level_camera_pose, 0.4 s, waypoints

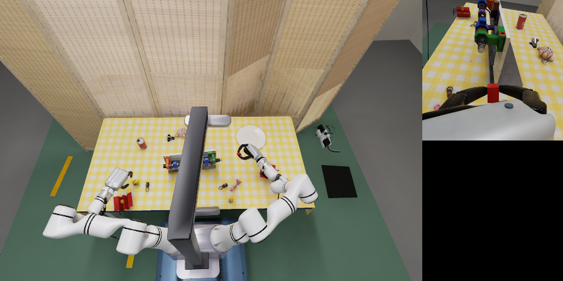R 169 1158 633, -87 50 0, -7 -12 99, 14, tips -7 81 131, -5 120 138, -14 89 85, -32 88 81, -51 93 79. L -440 1173 473, 31 93 20, 35 -31 89, 34, tips 13 67 134, 16 124 141, 20 86 84, 37 87 77, 56 94 73. Camera 1365, 1 85 53, 100 -1 0
R542790408413550500493488599014t500500500i500500500m500500500r500500500l500500500 L390793368531593520535469589034t500500500i500500500m500500500r500500500l500500500

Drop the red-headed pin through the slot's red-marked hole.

R515773410401505489489494599000 L390793368531593520535469589037
